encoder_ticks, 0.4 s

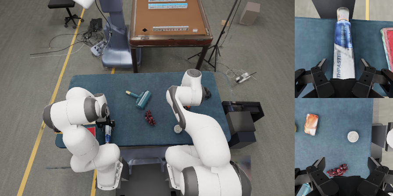R joints -1 -40 0 -154 1 112 45, 322 -254 306, -4 2 -100, -100 3 4, 85. L joints 14 9 -5 -158 4 140 136, 267 295 33, -43 -3 -90, -6 100 0, 66. Camera -154 -42 1238, 50 1 -86, -1 -100 -2
2036,1595,2047,297,2060,3319,2559,85,2213,2146,1985,255,2098,3645,3597,66

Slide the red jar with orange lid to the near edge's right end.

2036,1595,2047,297,2060,3319,2559,85,2204,2148,1993,258,2096,3643,3605,66
